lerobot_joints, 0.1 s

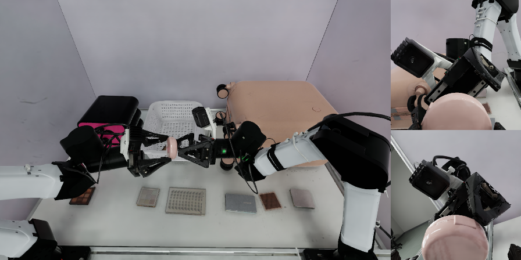R joints 52 112 56 77 -50 49, 192 50 296, -24 94 24, 79 33 -52, 91. L joints -44 70 27 50 36 11, 186 81 302, 16 -98 9, -95 -18 -25, 58. Camera -166 0 682, 75 1 -67, 1 -100 0
{"right_j1.pos": 52.1, "right_j2.pos": 111.7, "right_j3.pos": 56.1, "right_j4.pos": 77.1, "right_j5.pos": -50.1, "right_j6.pos": 49.1, "right_grip.pos": 100, "left_j1.pos": -44.3, "left_j2.pos": 70.4, "left_j3.pos": 26.8, "left_j4.pos": 49.5, "left_j5.pos": 36.1, "left_j6.pos": 11.0, "left_grip.pos": 63}

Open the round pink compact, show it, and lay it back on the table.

{"right_j1.pos": 52.2, "right_j2.pos": 111.6, "right_j3.pos": 56.1, "right_j4.pos": 76.8, "right_j5.pos": -49.6, "right_j6.pos": 48.9, "right_grip.pos": 100, "left_j1.pos": -44.3, "left_j2.pos": 70.4, "left_j3.pos": 26.8, "left_j4.pos": 49.5, "left_j5.pos": 36.1, "left_j6.pos": 11.0, "left_grip.pos": 50}
